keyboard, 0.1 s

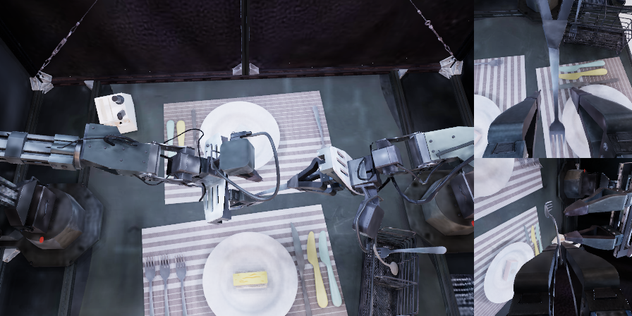R 90 654 256, -84 54 -3, -54 -84 -2, 2. L 26 671 256, 80 60 3, 4 0 -100, 32. Camera 933, -2 90 43, 100 2 0

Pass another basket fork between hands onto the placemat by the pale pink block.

R> x2 L> d5 f3
